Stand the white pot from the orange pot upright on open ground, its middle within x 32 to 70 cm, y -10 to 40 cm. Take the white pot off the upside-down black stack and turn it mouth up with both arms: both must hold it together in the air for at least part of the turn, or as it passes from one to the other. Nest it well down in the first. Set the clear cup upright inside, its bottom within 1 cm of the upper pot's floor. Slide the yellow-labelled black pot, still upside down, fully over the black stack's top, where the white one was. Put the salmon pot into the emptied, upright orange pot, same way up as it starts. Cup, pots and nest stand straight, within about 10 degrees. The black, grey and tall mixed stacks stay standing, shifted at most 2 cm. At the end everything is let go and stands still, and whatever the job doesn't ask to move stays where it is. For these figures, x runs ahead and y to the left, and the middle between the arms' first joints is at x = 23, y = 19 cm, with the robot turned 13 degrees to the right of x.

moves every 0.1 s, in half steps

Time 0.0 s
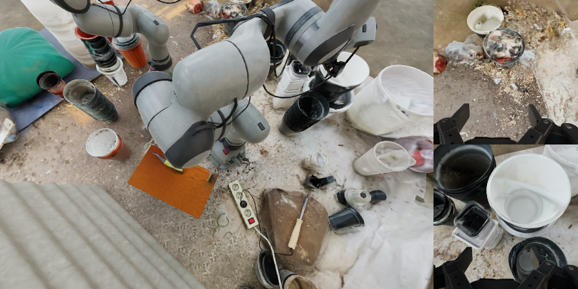C569 R602621379536588532563502423088e478575294 L475618531539587532563500422088e371575421

L510506474496510502500
L522510447492520503500
L533518408485530508500
L534522390482536511500
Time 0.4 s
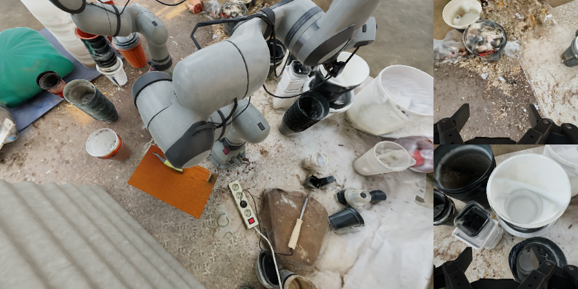C569 R602621379536588532563502423088e478575294 L480622518539590518549497413088e366575425

L530526378481538515500
L526524377481538518500
L517526375481538521460
L513524373480536522460
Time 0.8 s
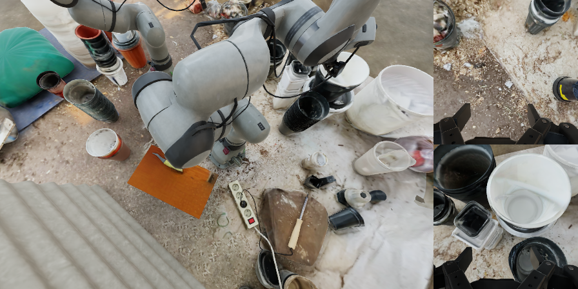C569 R602621379536588532563502423088e478575294 L484628491528596495523488403081e362574435

L502524374481534523460
L495522376483536525465
L486520376487536526476
L483520376487534526486
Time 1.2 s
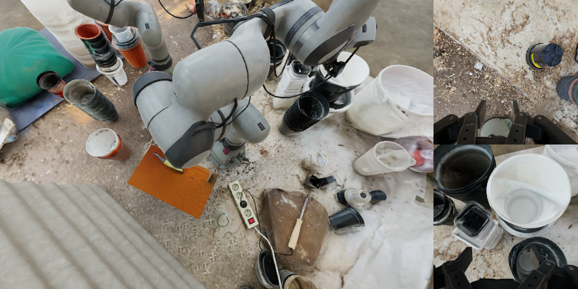C569 R602621379536588532563502423088e478575294 L482633464506598479499479402042e363569445

L474516375491532524500
L467514380494532521500
L457512381496534516500
L451510382496534513500
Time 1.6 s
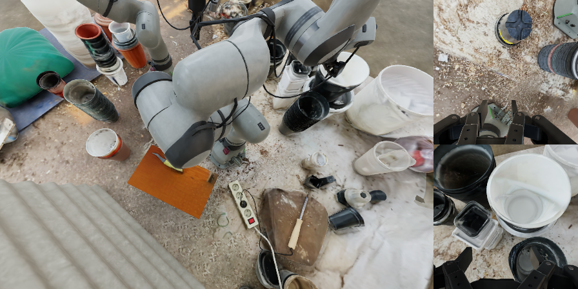C569 R602621379536588532563502423088e478575294 L474636439486596476478473406040e364566453

L441510386499532507500
L436508389500532503500
L428506395500530497500
L422504399500530494500
